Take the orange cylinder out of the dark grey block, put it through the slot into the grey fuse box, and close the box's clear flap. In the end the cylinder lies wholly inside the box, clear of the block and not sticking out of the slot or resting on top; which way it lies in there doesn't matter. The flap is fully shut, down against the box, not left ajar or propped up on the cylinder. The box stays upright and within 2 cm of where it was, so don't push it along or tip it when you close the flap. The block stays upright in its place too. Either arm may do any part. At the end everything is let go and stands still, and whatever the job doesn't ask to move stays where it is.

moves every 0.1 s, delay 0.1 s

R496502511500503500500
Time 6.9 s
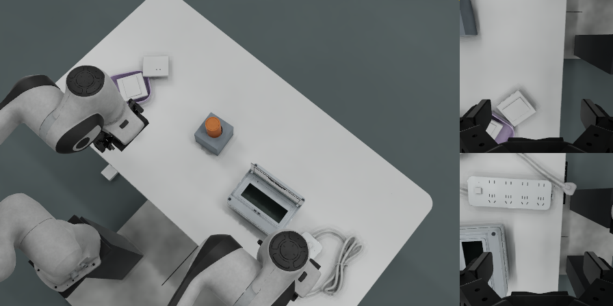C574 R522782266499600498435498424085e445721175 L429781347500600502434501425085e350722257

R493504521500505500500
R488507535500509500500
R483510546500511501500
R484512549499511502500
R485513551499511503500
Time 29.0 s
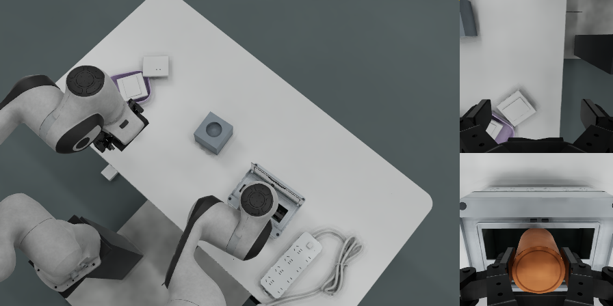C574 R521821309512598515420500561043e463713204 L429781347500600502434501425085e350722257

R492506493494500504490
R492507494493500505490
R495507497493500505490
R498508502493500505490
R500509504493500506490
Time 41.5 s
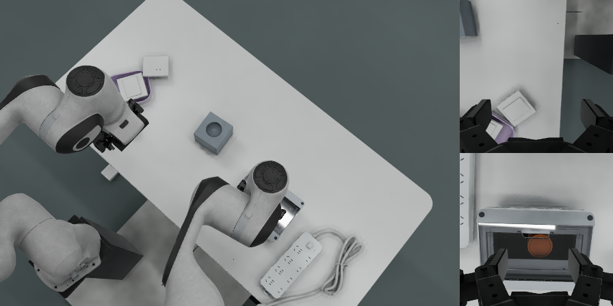C574 R517805305500600500420500560058e462713202 L429781347500600502434501425085e350722257

R501501501
hold
hold
hold
hold
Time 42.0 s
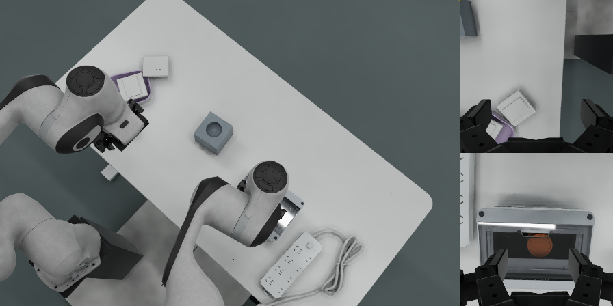C574 R517805305500600500420500560058e462713202 L429781347500600502434501425085e350722257

done
